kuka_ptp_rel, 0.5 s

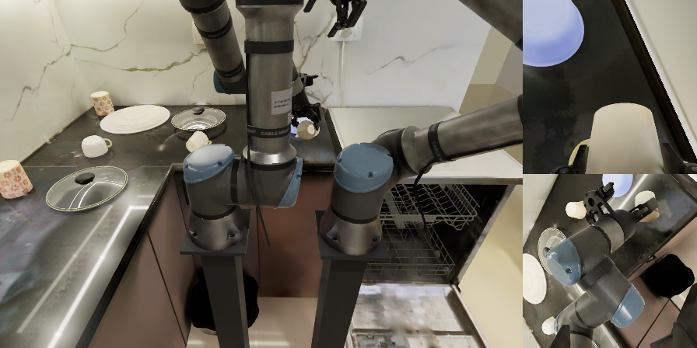R joints -43 -39 -112 -87 93 91, 251 -76 457, 33 42 -85, -59 -61 -53, 88. L joints -94 -95 -133 -29 69 13, 441 -89 85, 19 -38 -91, -36 -89 29, 66. Camera -560 5 579, 82 7 -57, 7 -100 -3

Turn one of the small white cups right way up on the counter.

L: PTP_REL {A1 3.53, A2 -6.97, A3 7.28, A4 -17.07, A5 -8.79, A6 -27.12}
L: GRIP(26.3)
